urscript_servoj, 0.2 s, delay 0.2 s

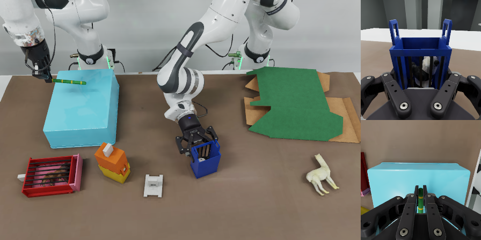R joints 13 -37 -18 -148 -14 112 93, 360 -457 204, 1 -5 -100, -100 -6 -1, 11. L joints -42 33 -8 -115 112 104 -149, 621 85 74, 94 32 -9, 32 -95 -1, 79. Camera 1052 -30 889, -59 4 -81, 4 100 2
servoj([0.2342, -0.6401, -0.3198, -2.5771, -0.2498, 1.9516, 1.6169]) # right
rq_move(222) # right
servoj([-0.7406, 0.5723, -0.1423, -2.0152, 1.9545, 1.8186, -2.5973]) # left
rq_move(24) # left

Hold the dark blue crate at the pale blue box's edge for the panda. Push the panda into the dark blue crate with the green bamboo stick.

rq_move(254) # right
servoj([-0.7412, 0.5713, -0.1406, -2.0198, 1.9504, 1.8275, -2.5957]) # left
rq_move(0) # left
